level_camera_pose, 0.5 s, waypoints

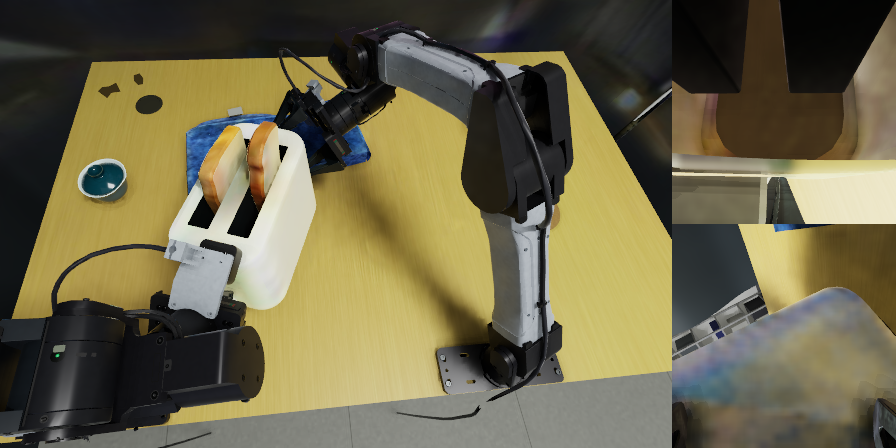R -56 468 369, -80 41 -44, 51 85 -14, 91. L -124 472 128, 15 77 62, 98 -2 -22, 0. Camera 617, 4 89 46, 100 -5 0
R486617342420541456551585486091 L469618282515577562598498478000

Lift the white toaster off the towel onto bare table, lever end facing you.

R483625331423532446549585480090 L477621283513566574599499484000
